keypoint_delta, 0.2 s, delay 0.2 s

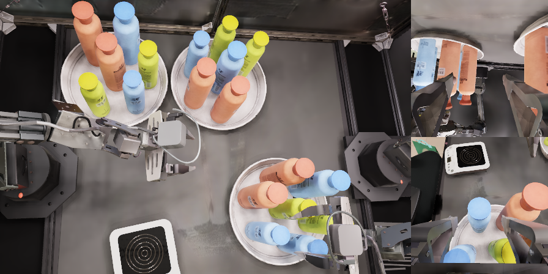R 304 639 -42, -70 72 -3, -4 -1 100, 65. L 88 708 139, 86 52 -2, -2 7 100, 65. Camera 846, 17 96 24, 99 -17 0

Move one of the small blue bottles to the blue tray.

R499495500497496493498498502 L500500500500500504500499495
